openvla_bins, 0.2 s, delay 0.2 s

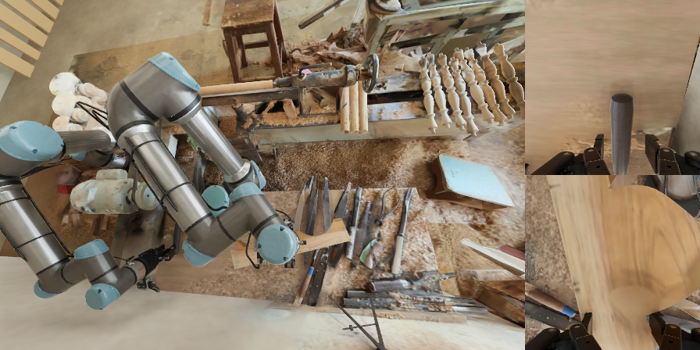R 98 230 666, 23 30 93, -1 -95 31, 66. L -421 323 864, 16 -10 98, -98 8 17, 50. Camera 900, -18 -28 -94

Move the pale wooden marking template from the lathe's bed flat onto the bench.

108 157 139 130 130 137 78 128 128 128 128 128 128 145
